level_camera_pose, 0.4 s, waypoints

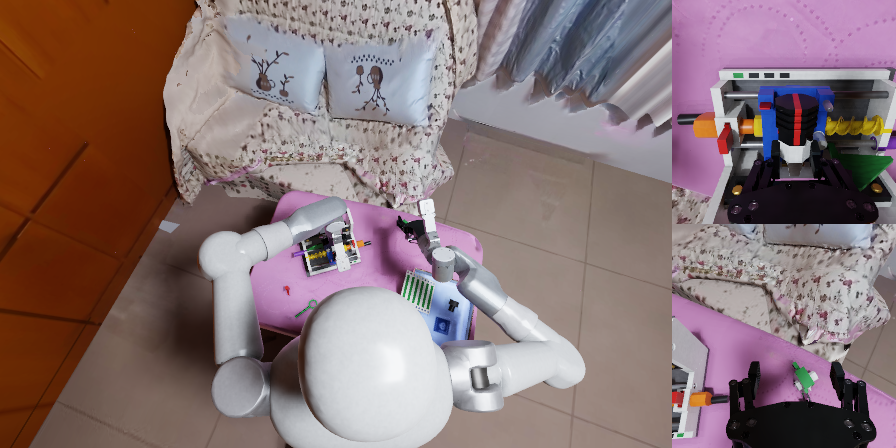R 238 1034 439, -16 57 81, 98 -1 20, 69. L -22 1160 381, 2 100 -6, -96 0 -27, 28. Camera 1262, -1 93 37, 100 2 0
R559759360484557581598499520069 L495790345502600494404500473028

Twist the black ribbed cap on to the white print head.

L494790346501600495404500473000
